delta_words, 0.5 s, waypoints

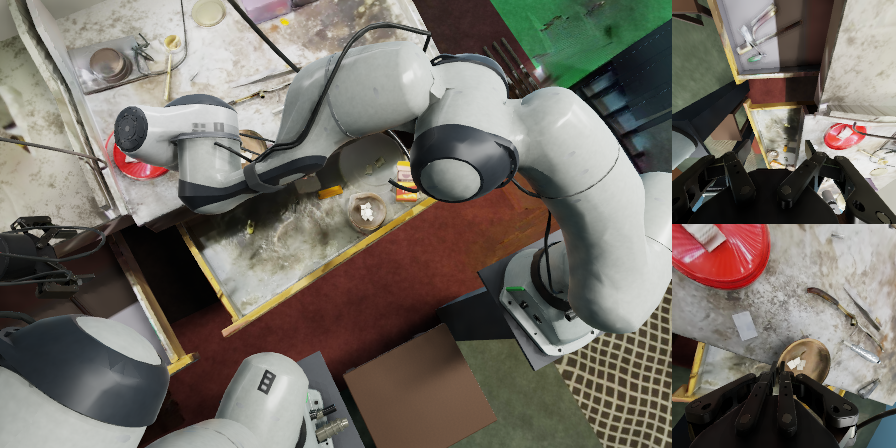R -234 969 388, 21 95 23, 56 -31 77, 9. L -467 853 164, 36 91 19, -47 0 88, 88. Camera 1021, 0 97 25, 100 0 0

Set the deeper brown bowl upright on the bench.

R left 13 down 15 away 13 tipaway 2 tipleft 1 close 9 L right 0 close 1
